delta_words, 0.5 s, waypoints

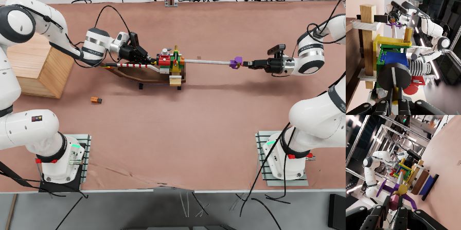R 359 875 625, -100 -4 4, -3 91 41, 17. L -101 857 627, 89 -8 -44, -1 -99 16, 13. Camera 1027, 0 93 37, 100 0 0

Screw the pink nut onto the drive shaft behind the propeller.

R right 3 near 1 ccw 2 close 17 L right 1 up 3 near 4 cw 1 tipright 1 close 13
